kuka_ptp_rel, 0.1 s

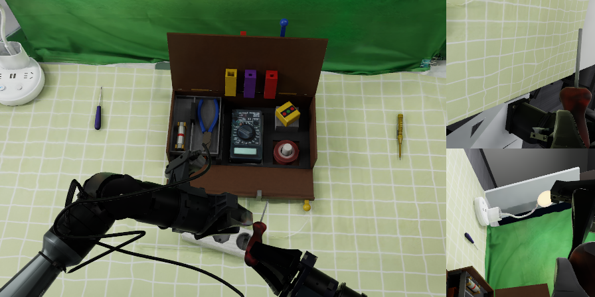R joints 42 59 -18 -32 -44 -51, 179 -31 270, 46 89 0, 21 -11 97, 25. L joints -34 81 -74 -47 61 -23, 225 -1 290, 5 -80 -60, 8 -59 80, 36. Camera 11 9 1027, 42 3 -91, 7 -100 0

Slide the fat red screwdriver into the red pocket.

R: GRIP(13.5)
L: PTP_REL {A1 -0.42, A2 -0.96, A3 0.78, A4 2.77, A5 -2.52, A6 -0.66}
L: GRIP(36.4)
